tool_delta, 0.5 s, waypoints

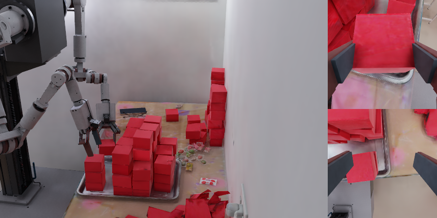R -255 782 1360, 25 97 -4, -21 2 -98, 78. L -248 899 1604, 7 74 -67, -98 -7 -18, 60. Camera 990, 0 41 91, 100 0 0

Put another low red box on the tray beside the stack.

R500500500500500500500 L547530581489503523496
